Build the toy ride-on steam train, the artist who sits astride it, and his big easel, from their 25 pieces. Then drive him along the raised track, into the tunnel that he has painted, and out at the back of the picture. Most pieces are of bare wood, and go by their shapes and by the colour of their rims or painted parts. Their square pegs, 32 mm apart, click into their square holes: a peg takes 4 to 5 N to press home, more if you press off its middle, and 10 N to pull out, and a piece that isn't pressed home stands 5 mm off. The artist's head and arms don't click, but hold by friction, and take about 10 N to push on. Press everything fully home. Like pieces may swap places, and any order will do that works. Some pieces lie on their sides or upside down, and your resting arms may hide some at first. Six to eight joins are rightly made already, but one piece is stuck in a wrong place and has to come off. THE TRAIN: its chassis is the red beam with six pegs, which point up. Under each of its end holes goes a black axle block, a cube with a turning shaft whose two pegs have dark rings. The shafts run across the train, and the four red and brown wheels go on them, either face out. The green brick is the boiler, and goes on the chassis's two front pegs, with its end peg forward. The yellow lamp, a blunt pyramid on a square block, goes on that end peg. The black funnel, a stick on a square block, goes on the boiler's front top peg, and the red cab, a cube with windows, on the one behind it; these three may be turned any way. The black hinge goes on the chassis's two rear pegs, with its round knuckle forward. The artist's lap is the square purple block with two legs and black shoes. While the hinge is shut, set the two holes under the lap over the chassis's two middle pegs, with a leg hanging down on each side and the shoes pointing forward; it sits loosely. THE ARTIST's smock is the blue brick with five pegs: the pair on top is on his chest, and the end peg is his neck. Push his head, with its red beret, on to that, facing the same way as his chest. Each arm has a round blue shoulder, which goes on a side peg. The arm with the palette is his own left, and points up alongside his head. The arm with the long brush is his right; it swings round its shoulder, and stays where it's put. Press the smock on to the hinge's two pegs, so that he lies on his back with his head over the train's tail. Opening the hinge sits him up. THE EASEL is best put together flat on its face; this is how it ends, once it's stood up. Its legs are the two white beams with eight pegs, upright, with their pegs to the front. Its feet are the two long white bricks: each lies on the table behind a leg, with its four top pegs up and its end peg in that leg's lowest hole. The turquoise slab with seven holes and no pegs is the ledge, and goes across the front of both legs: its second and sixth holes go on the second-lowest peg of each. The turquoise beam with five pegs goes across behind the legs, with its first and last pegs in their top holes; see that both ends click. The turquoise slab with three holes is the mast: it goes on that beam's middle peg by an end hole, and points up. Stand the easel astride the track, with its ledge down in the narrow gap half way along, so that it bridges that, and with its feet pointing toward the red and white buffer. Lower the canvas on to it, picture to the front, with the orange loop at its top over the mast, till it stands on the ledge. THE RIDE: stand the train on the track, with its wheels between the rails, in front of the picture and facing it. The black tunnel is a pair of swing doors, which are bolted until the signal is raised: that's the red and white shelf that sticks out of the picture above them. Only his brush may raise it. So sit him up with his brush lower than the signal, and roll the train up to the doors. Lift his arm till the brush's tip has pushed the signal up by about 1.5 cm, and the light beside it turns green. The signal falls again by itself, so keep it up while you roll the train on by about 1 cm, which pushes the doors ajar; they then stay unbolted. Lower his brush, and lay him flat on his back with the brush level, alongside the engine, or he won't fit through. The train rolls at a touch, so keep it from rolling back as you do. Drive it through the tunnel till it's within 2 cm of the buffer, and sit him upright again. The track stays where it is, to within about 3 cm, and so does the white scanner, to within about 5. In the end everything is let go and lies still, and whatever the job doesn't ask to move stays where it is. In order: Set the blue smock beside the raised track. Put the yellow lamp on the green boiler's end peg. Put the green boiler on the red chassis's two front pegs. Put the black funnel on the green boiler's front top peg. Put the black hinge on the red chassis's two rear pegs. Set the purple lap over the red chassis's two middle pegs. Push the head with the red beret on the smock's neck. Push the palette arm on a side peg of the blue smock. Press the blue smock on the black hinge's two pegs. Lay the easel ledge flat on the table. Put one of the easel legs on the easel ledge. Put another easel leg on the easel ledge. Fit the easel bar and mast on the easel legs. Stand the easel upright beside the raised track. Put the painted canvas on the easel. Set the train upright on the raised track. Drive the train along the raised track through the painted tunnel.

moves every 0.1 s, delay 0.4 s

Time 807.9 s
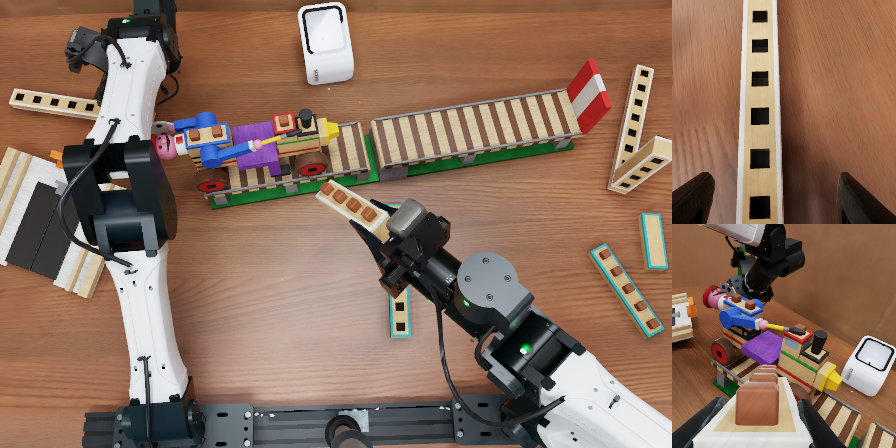C571 R509661308429514569568488573031 L404707378433573515518496598057

L484519490496497503500
L486517489496497503500
L488516489495497503500
L489514489495497503500
L489514489496497503500
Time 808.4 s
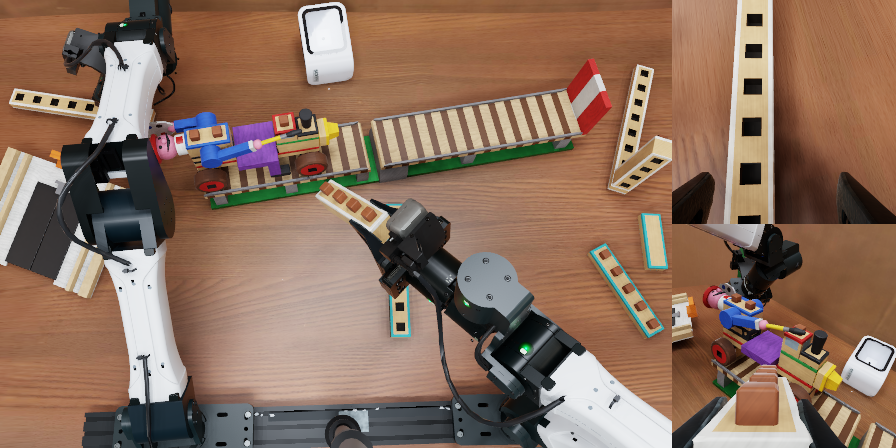C571 R509661308429514569568488573031 L402709379432572516517495598057

L489512489496497503500
L489512489496497503500
L489512489496497503500
L489512489496497503500
L489512489496497503500
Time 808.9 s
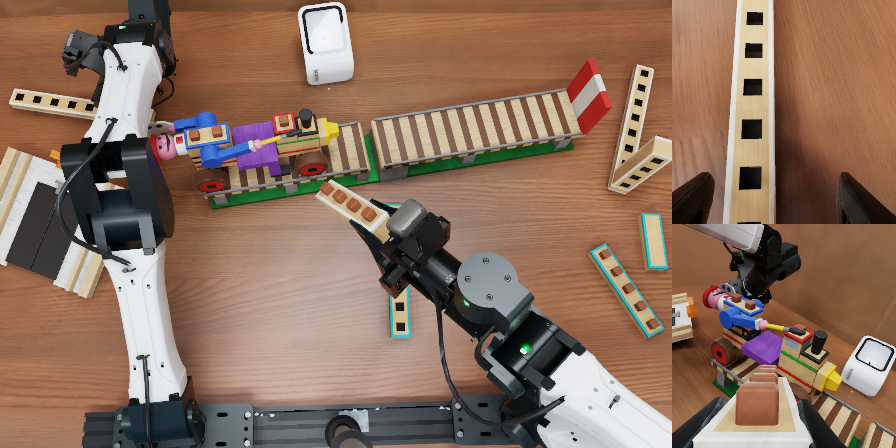C571 R509661308429514569568488573031 L401710379432572515517495598057

L489512489496497503500
L490510491497497502500
L493507495498498502500
L497504497
L500503499
L500503499
L501503499
L501503499
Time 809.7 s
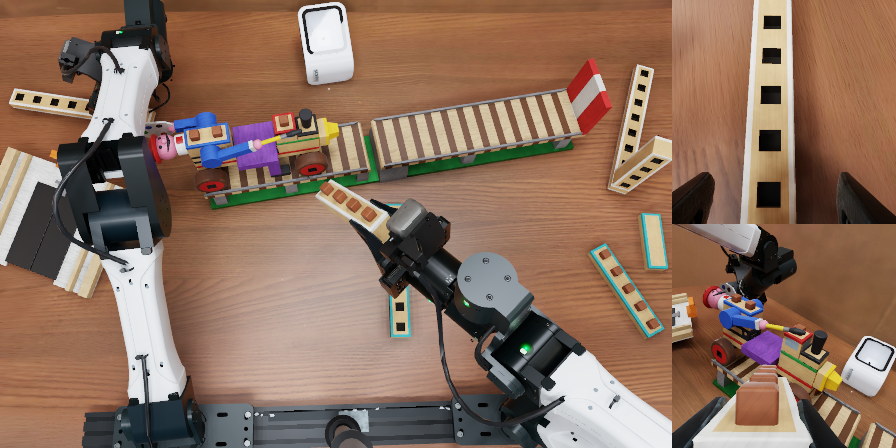C571 R509661308429514569568488573031 L399712376430571511515499599057

L501503499
L501502499
L501502500
L501502500
L501502500
L501502500
L501502500
L501502500
L493509500
L486514501
L487514499
L485516497497500500500
L487514499
L488513500
L492510499
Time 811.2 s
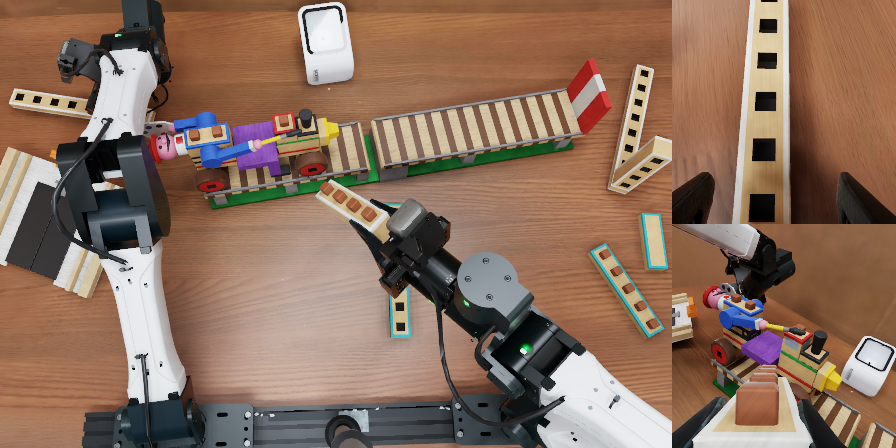C571 R509661308429514569568488573031 L396715377430570512514497599057

L493510499
L495509501
L495510501
L494510501
L493507502
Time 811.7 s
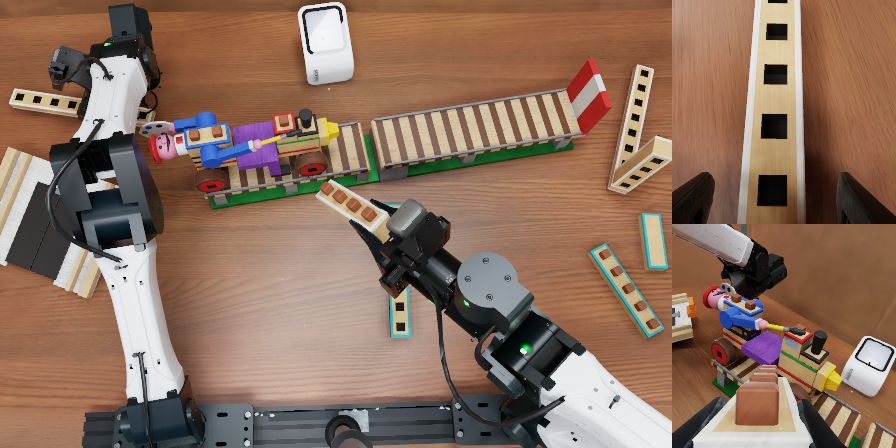C571 R509661308429514569568488573031 L391719377429570511514498599057

L493506503
L495504503
L498502503
L500500504
L501498505
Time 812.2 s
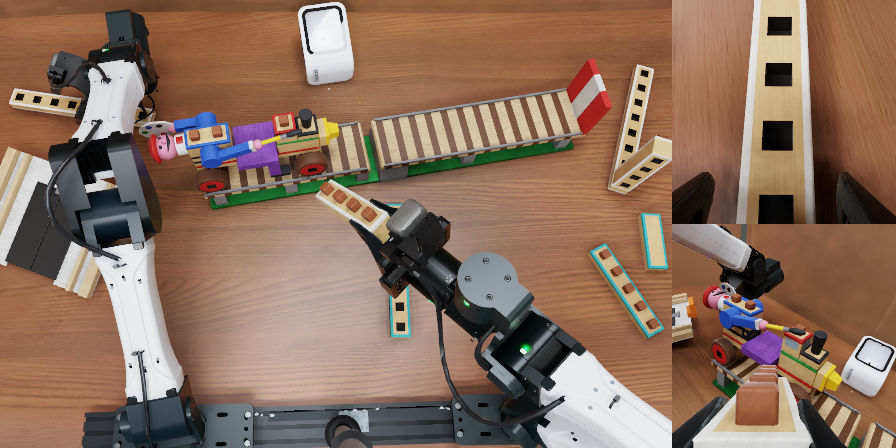C571 R509661308429514569568488573031 L389722376429569510514500599057

L501498504
L501498504
L501498504
L501498504
L501499504
L501498504
L501499504
L501499504
L501499504
L501499504
L501498504
L501498504
L501498504
L500498504
L500498504
L500498504
L500498504
L500498504
L500498503
L500497503
L500497502
L500497502
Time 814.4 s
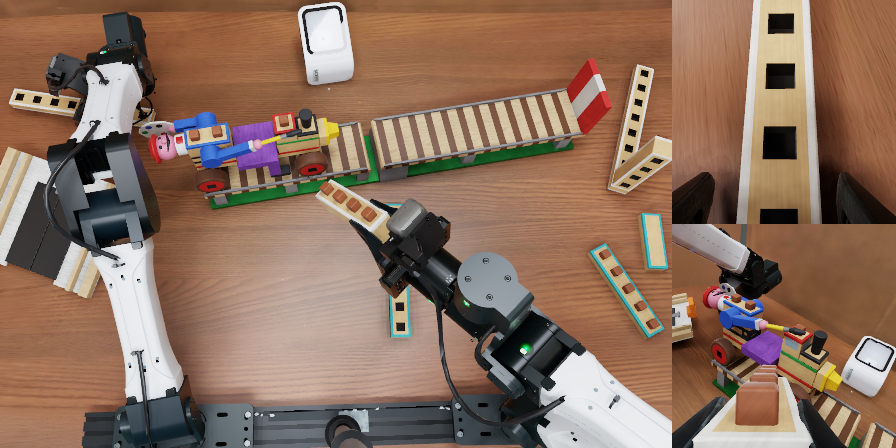C571 R509661308429514569568488573031 L388724377429570510514501599057

L500497502501500500460
L500497502501500500460
L500497502501500500464
L500498501500500500470
L499497501500500500469
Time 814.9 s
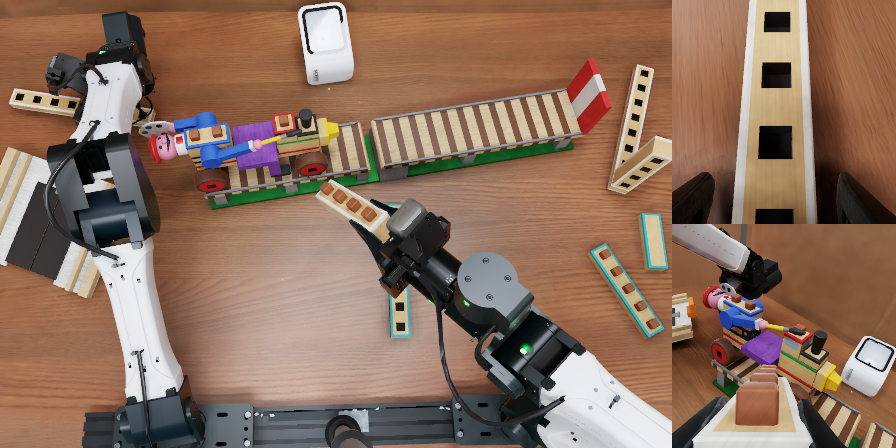C571 R509661308429514569568488573031 L388723377430570510514500599036

L499497500500500500469
L500498500
L500498499
L500498499
L500498499
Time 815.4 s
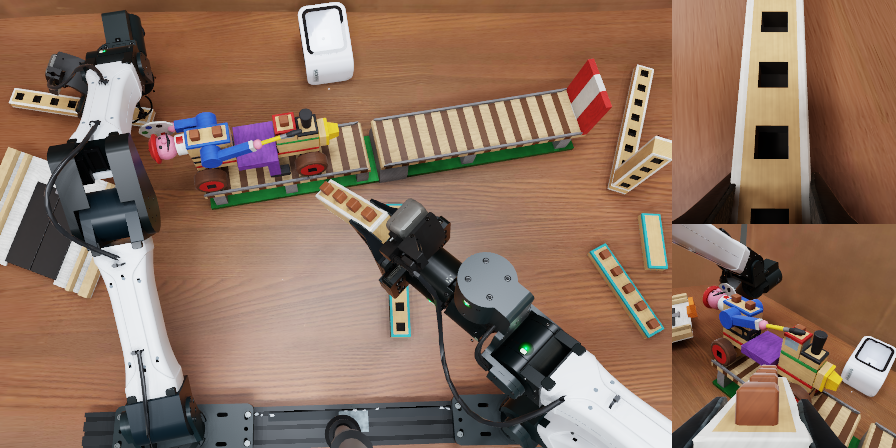C571 R509661308429514569568488573031 L388723377430571511515499599031

L500498499
L500498499
L500498499
L500498499
L500498499
L500498499
L500497500
L499497500
L499497500
L499498500
L499498500
L500498500
L500498500
L499498500
L499498500
L500498500
L499498500
L499498500
L500498500
L499498500
L499498500
L500483499
L500468499
L501455498500502500490
L502444499501505500490
L503435497501507499490
L502435500504506500490
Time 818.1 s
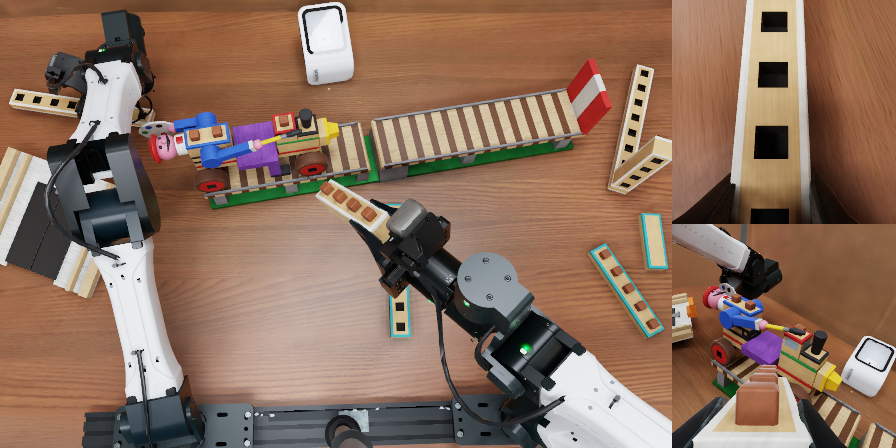C571 R509661308429514569568488573031 L388722376431572508515504599031

L502433496503507500490
L503436489499509499490
L504437483496511497490
L503447486498509498490
L505451483497510498490
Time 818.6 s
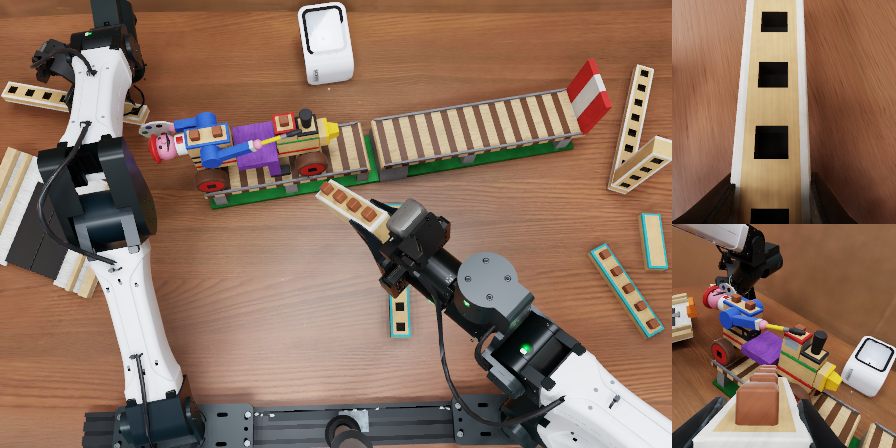C571 R509661308429514569568488573031 L390710374433574509521508597031

L507454477494511497490
L509454470492513496490
L509453468492514495490
L510453465492515495490
L510459467492514495490
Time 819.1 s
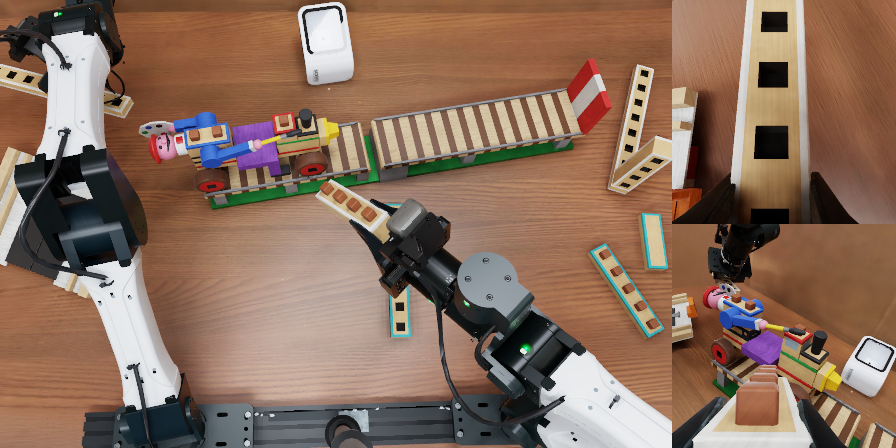C571 R509661308429514569568488573031 L391695368438578509533516593031

L512464466492515495490
L513467463491516494490
L513471465492515495490
L514470464493516494490
L516472461493516494490
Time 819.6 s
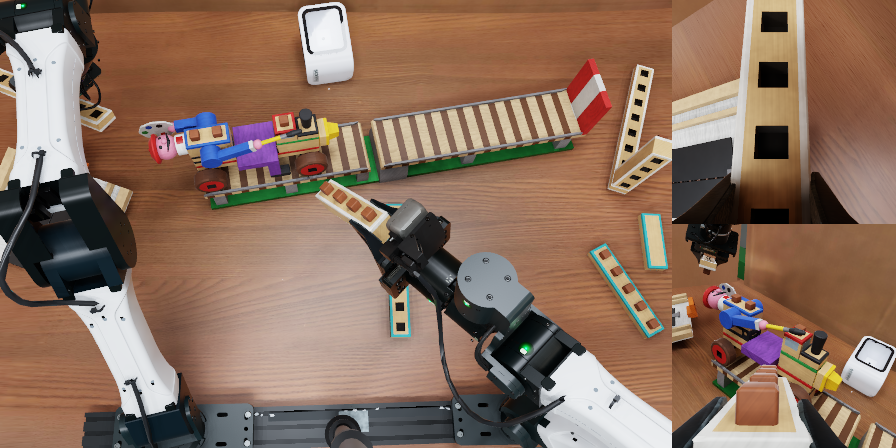C571 R509661308429514569568488573031 L394681356445583508549525583031

L515475464493515494490
L516476463493516494490
L518479461493517493490
L517483463493516493490
L519482463494516493490
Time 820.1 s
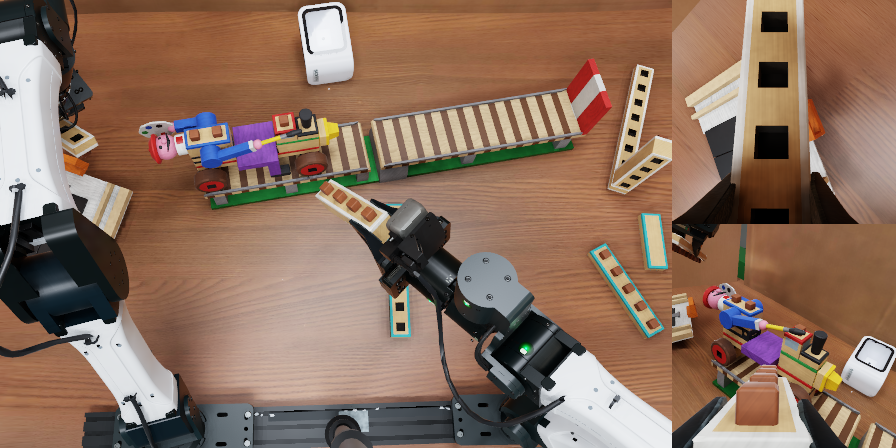C571 R509661308429514569568488573031 L399672342454588506566530569031

L520483460494518492490
L519487464495516493490
L520486464496518492490
L523488461496520491490
L521491467497517492490
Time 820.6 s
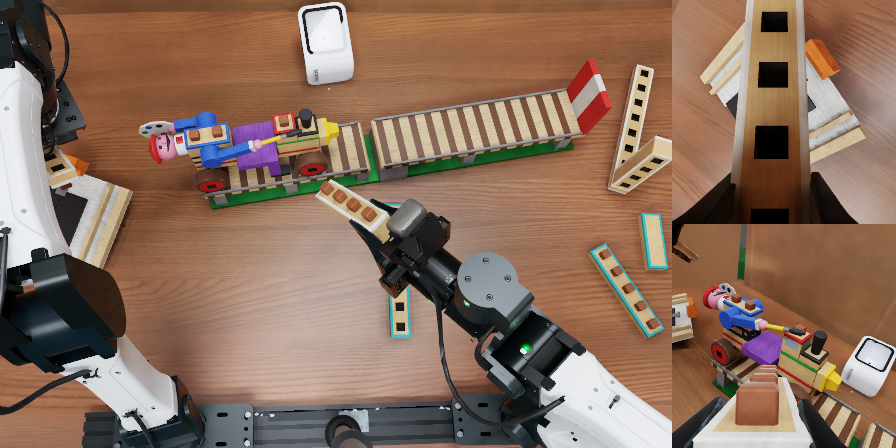C571 R509661308429514569568488573031 L404666329463593503580531551031

L522490470500519493490
L525492469501522492490
L528494466501525491490
L530494466502527491490
L531498468503529491490
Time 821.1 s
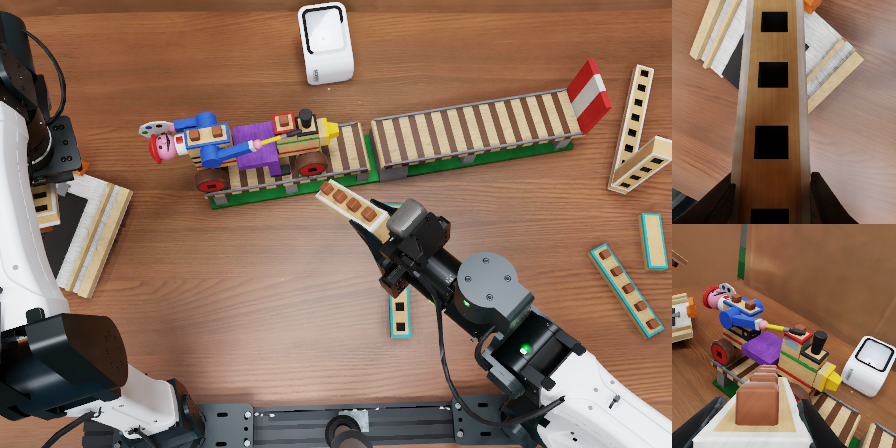C571 R509661308429514569568488573031 L410661317472596505592525531031

L532502469503529491490
L533505470503530491490
L534506472503530491490
L534508474504530491490
L535510475504529491490
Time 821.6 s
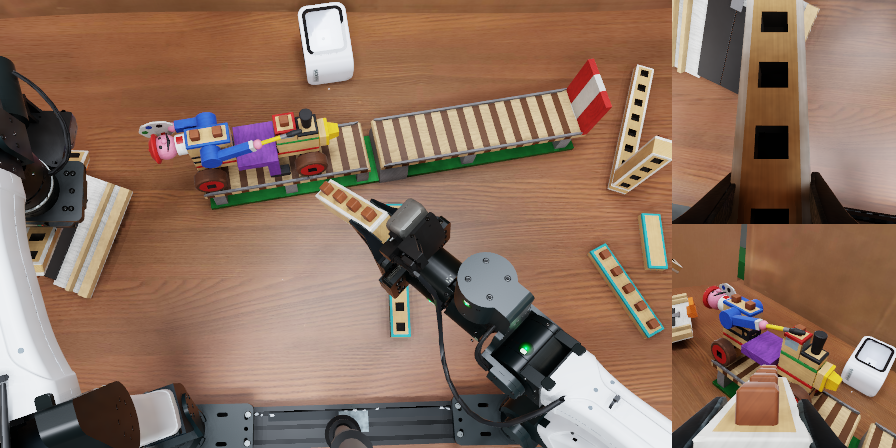C571 R509661308429514569568488573031 L419659304483598513599517502031

L536513476505529491490
L536514477505529490490
L536516478506529490490
L536517480506529490490
L538519481506529489490
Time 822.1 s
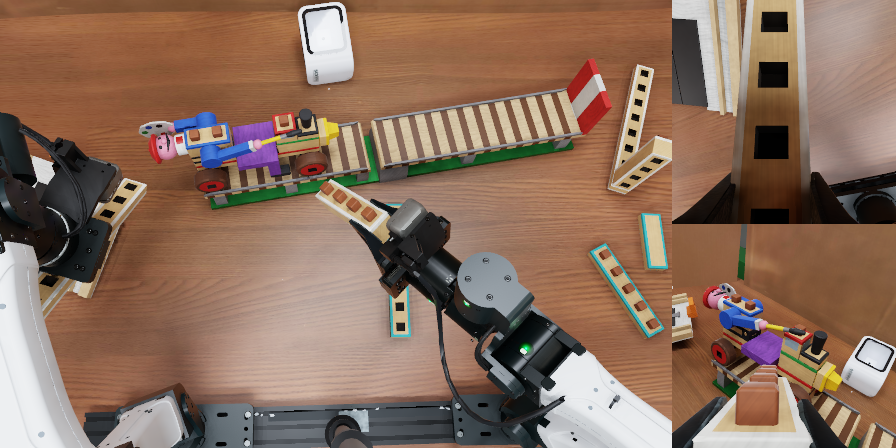C571 R509661308429514569568488573031 L429662294497598519594509468031

L538519482507529488490
L539521483507529487490
L540521484507529486490
R495506499498497494490 L540522484507529485490
R491512498496494487490 L540522484507528484490
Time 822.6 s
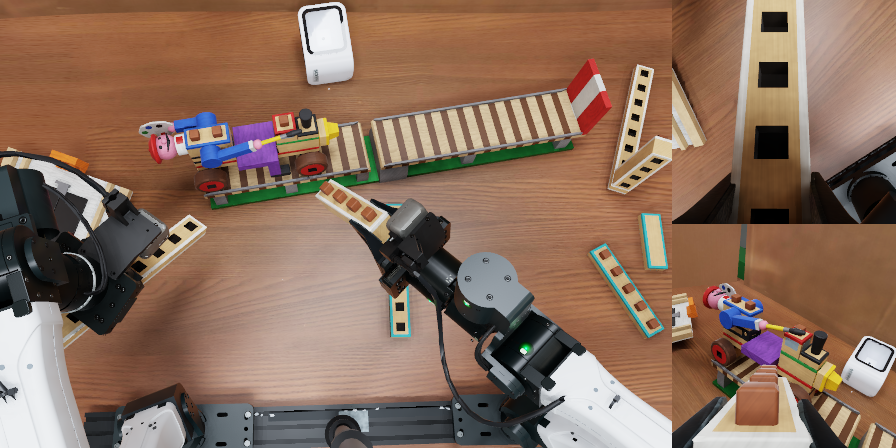C571 R509661308429514569568488573031 L440668285514597521579502439031

R487515496496491482490 L542523484506527482490
R486512495497488481490 L543522483505526481490
R486511492497487482490 L543523484504525479490
R486511490497485482490 L542524486503524478490
R488510488497485484490 L538527498506522479490
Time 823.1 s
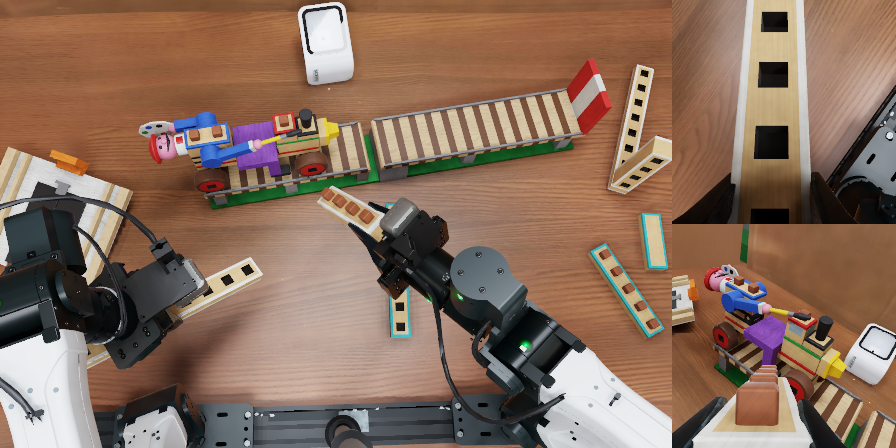C571 R508666308429526566564485575031 L451678277534593516556493417031

R488510487497484485490 L535529509509520480490
R490506489498487489490 L528521509508515483490
R490505489498487490490 L527521510506512485490
R492505488498488491490 L526523515508511487490
R492506487497487490490 L528527517506511487490
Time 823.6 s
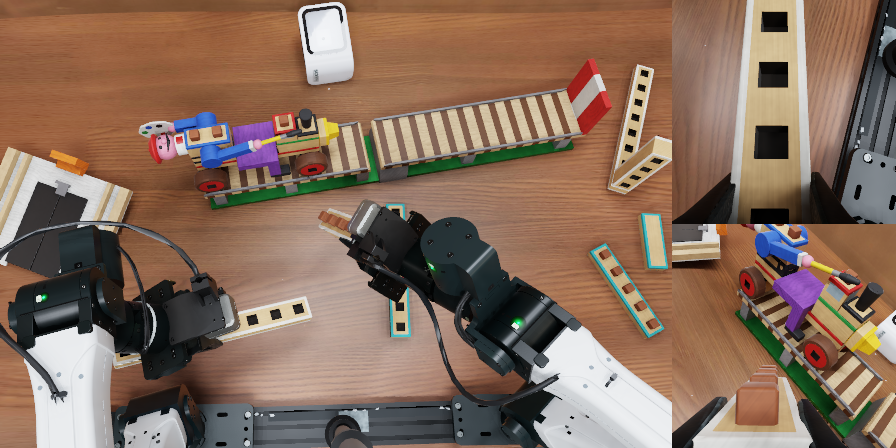C571 R505672305430549552548478585031 L463689276554584508527491404031

R493504489498489493490 L524520507502508488490
R493503489497489493490 L524521505501507489490
R495504487496488492490 L525524508502507490490
R494506485495487491490 L527529510500507490490
R494503488497489494490 L523521501497504491490
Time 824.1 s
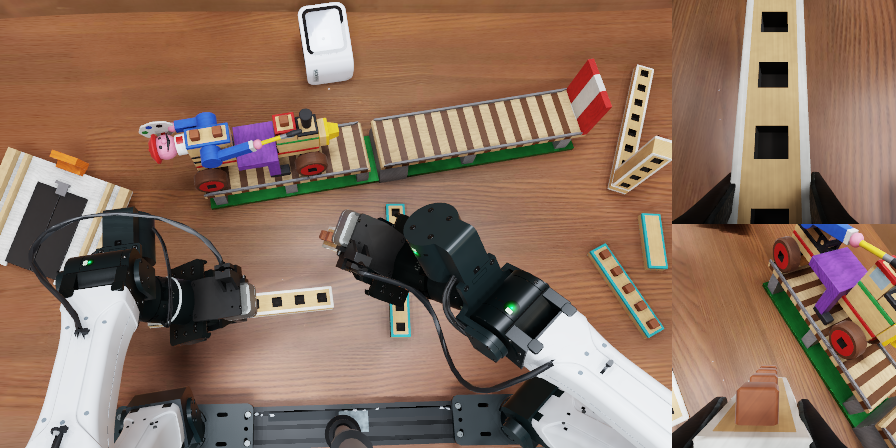C571 R504674302432560542534476591031 L468700286563578506513497401031

R495503486496489494490 L517524493496502492490
R496503484494487493490 L513529489497500492490
R496504483494487492490 L511534486495500493490
R496503480493484492490 L510521484494501494490
R498502476491482491490 L510507486496501494490
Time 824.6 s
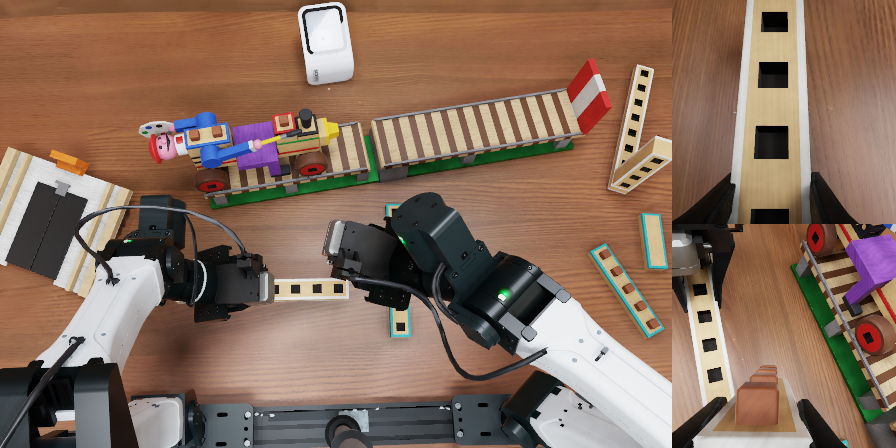C571 R504676298435570531522478595031 L473711294566575506505504400031

R496501482494485494490 L510499489498501494490
R494505489497489498490 L510498489498501494490
R495510492498493500490 L510498489498501494490
R496515493497495499490 L510498489498501494490
R497518492496496499490 L510498489498501494490
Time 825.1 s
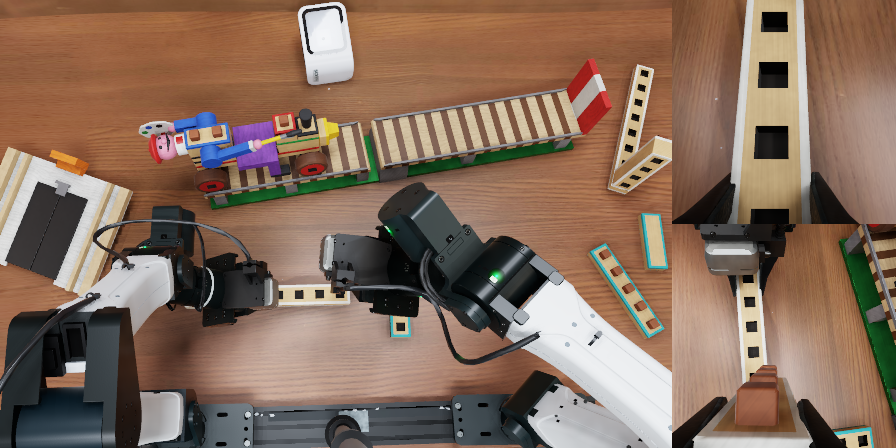C571 R505678292442581514505486599031 L474720293566575505505501400031

R500523490495496497490 L510498489498501494490
R501524489495496497490 L510498489498501494490
R500524490495496497490 L508498491499500495490
R500524490495496497490 L505497495499500496490
R501521489495497497490 L503497498
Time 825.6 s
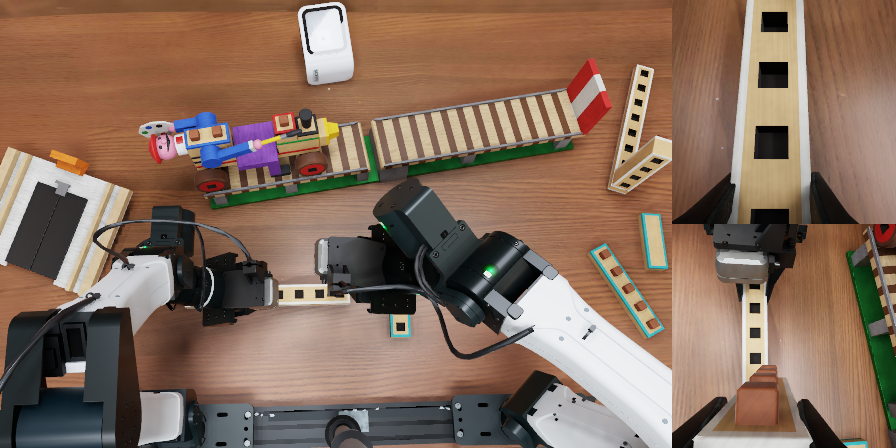C571 R504678292441579514502484599031 L474720292567574504505501400031

R501518489495497498490 L502497500
R501515490495497498490 L501498500
R501513490495497498490 L501498500
R501513490495497498490 L501498500
R501513491495497498490 L501498500
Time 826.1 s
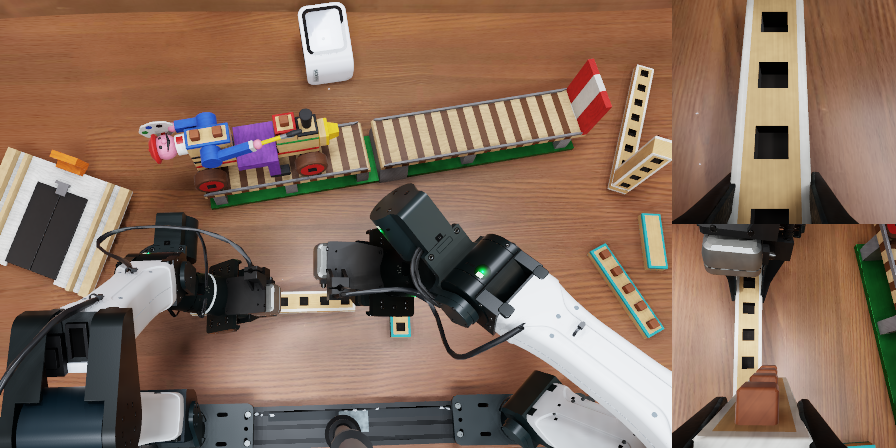C571 R504682292441580513500485599031 L476720290570571503504499400031

R501513491495497498490
R501513491495497498490
R502513491495498498490
R502513491495498498490
R502513491495498498490
R502513491495498498490
R502513491495498498490
R501511493496498498490
R501508495497498498490
R500504497
R501503497
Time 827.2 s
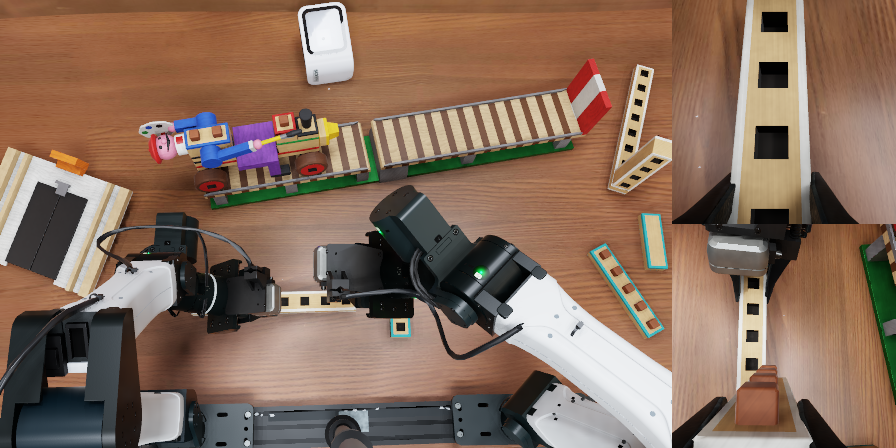C571 R504683291441580511499486599031 L476720290571571503505499400031

R501502497
R501502497
R501502498
R501502497
R501502498
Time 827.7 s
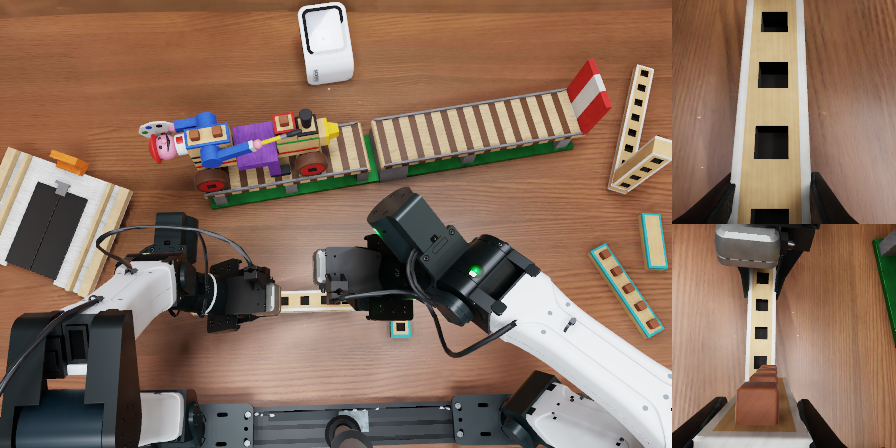C571 R504685290442581508498488599031 L476720290571571503505500400031

R501502498
R501502498
R501502498
R501502498
R500502498
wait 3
R500505499 L500504500
R500509499 L500507500
R499511500 L500509499
R498507501 L500509496
R499506501 L500511493497500500490
R498506501 L500512494497500500490
R498508501 L500513493496500500490
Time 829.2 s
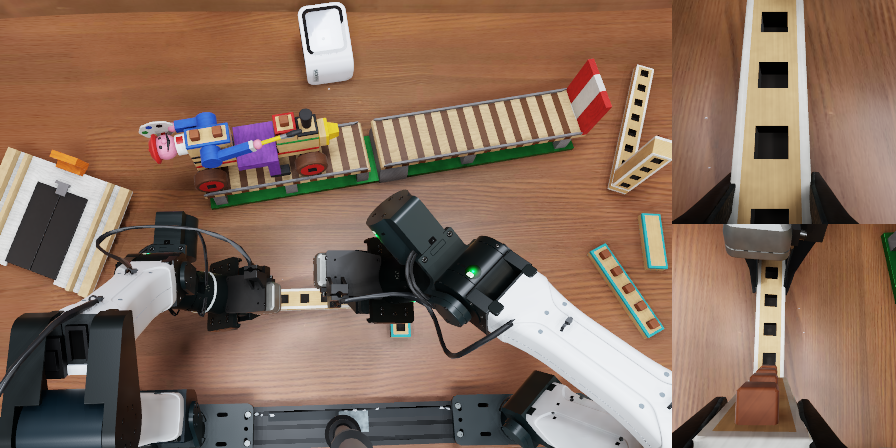C571 R504687289443582507497490599031 L476720292570571505505503400031

R498508501 L500513493496500500490
R499505501 L500510493496500500490
R499502501 L500508493497500500490
L500507493497500500490
R499500502 L500506494497500500490
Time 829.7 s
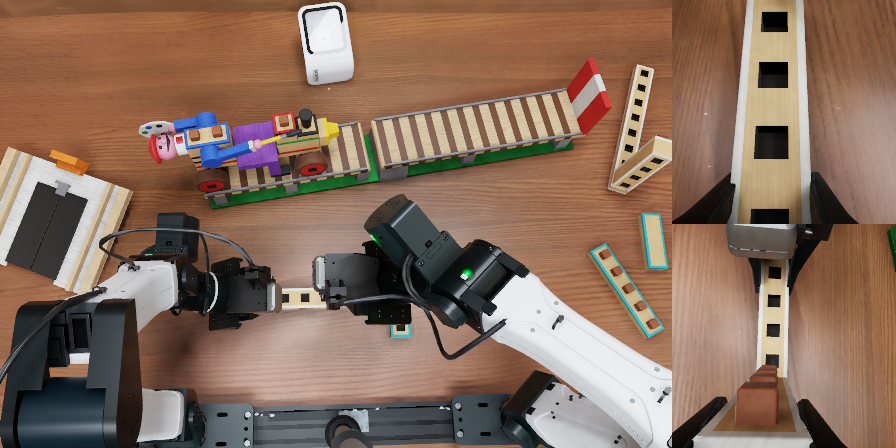C571 R504690289443582507497490599031 L476722292570571505505502400031

R499500502 L500506494497500500490
R499500502 L500506494497500500490
R499500502 L500506494497500500490
R499500502 L500506494497500500490
L500506494497500500490
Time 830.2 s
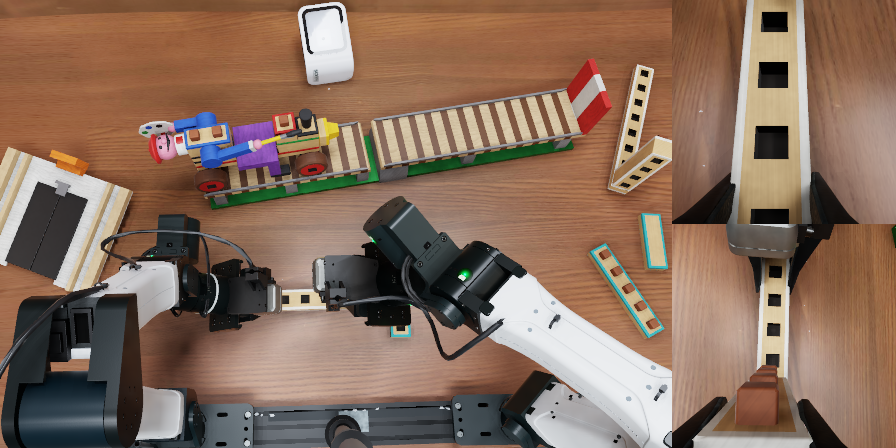C571 R504691289443582506497490599031 L476723291571571505505502400031

L500505495
L500503497
L500502499
L500501499
hold
hold
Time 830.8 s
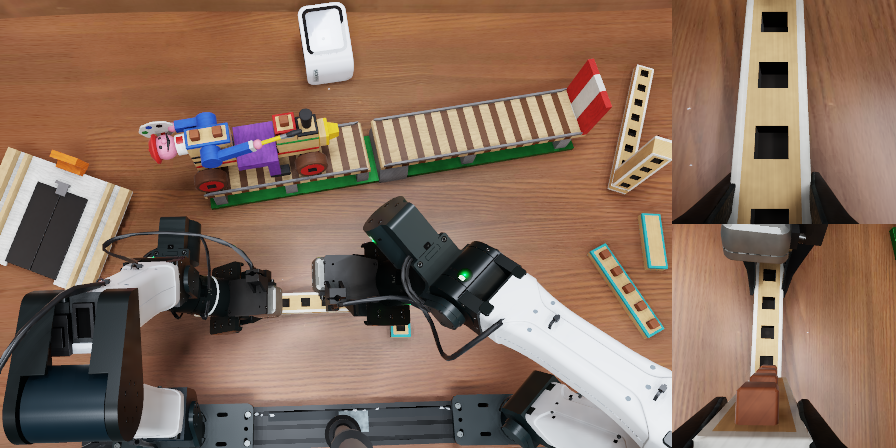C571 R503691289442582507497489599031 L476724290571571503505500400031

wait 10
R500505501
R500510501
R501510500
R502509500
R501507500
R501506500
R502507500
R503506499
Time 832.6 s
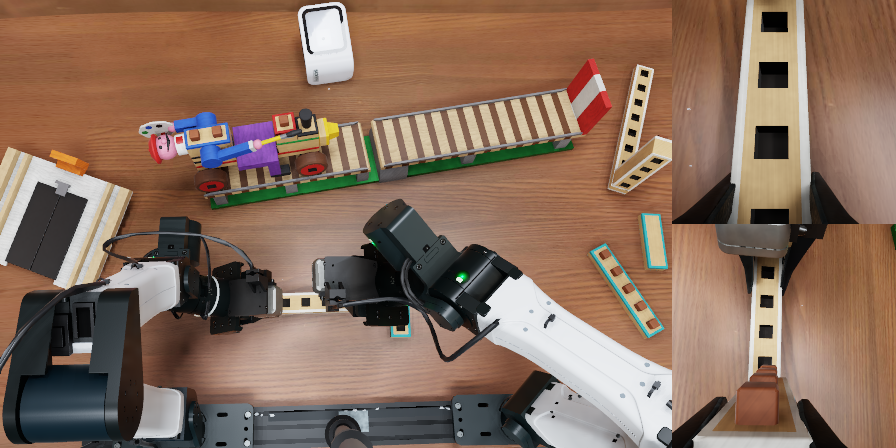C571 R503694289442581507497489599031 L476724290571571503505500400031

R505507498500500498490
R506508496
R507509495
R507509496
R506508496498500497490
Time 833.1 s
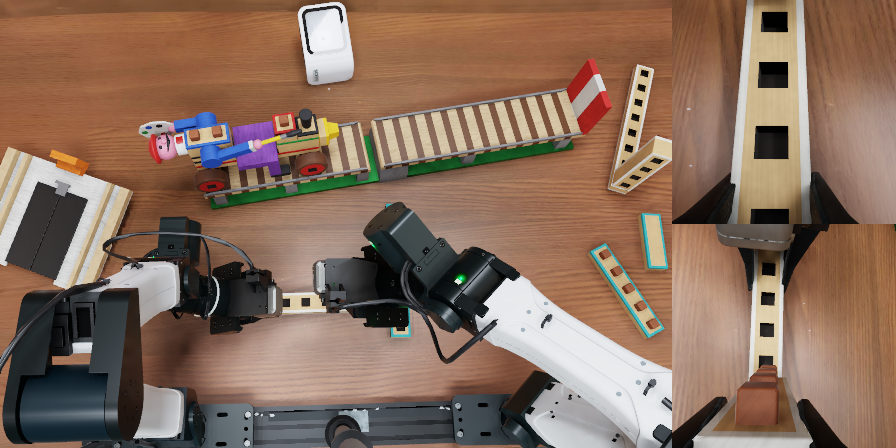C571 R503695289442581508497489599031 L476724290571571503505500400031

R506508496498500497490
R506508497498500497490
R506508497498500497490
R506508497498500497490
R506508497498500497490
